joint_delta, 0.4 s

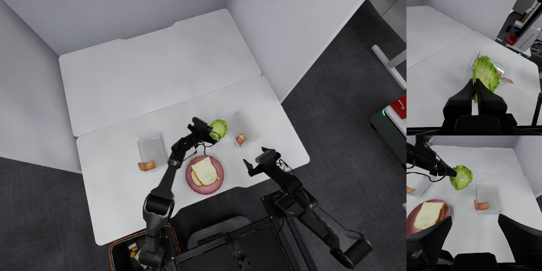R joints 15 46 -21 -9 19 9, 240 -256 189, 75 16 -64, 21 -98 -1, 99. L joints -32 131 -103 -58 29 59, 448 -116 147, 34 -73 -59, -82 -54 19, 6. Camera 142 34 1103, 28 -11 -95, -35 -94 0

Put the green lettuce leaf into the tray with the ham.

R500500500500500500501 L454572406372475628494
